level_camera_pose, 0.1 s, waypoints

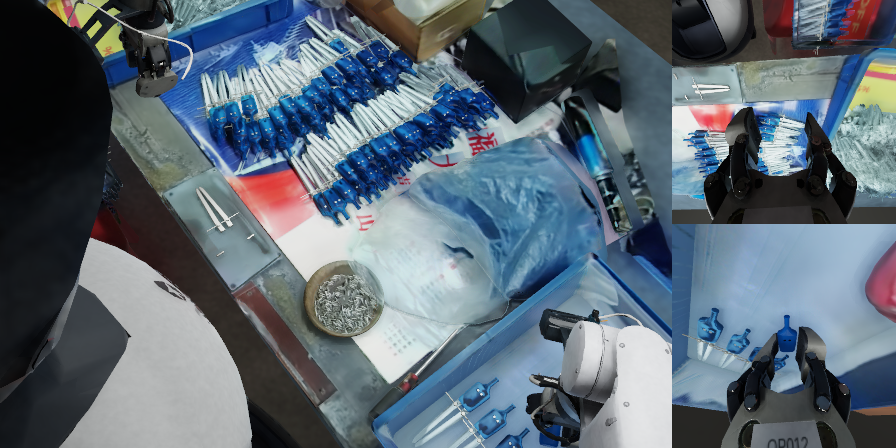R 285 930 194, 0 100 0, 97 0 -24, 24. L -284 809 674, -21 97 -15, -58 0 81, 63. Camera 949, 0 88 47, 100 0 0
R571732299500600500597500476024 L429702419479597485442500581063

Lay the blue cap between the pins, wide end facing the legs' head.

R571732299500600499597500476000 L429702419479597485442500581064
